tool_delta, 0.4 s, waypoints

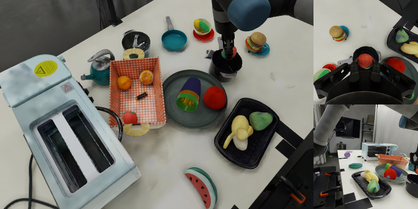R 256 546 500, 33 94 -4, -14 1 -99, 40. Camera 677, 0 89 46, 100 0 0

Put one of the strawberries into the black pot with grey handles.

R496502554498492504460
